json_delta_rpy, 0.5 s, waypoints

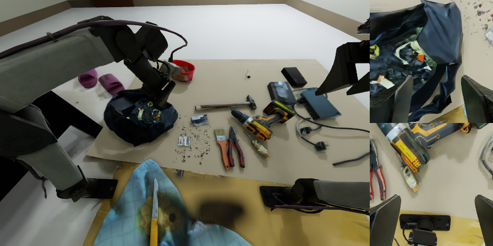R 277 -437 296, 45 2 -89, 3 -100 -1, 87. L 327 125 183, 27 -24 -93, -69 -72 -1, 55. Camera 15 -2 510, 53 4 -85, 4 -100 -2

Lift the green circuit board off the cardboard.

{"left": {"position": {"x": 29.5, "y": -158.9, "z": -107.0}, "rotation": {"roll": -5.5, "pitch": -4.2, "yaw": -32.8}, "grip": 0.63}}
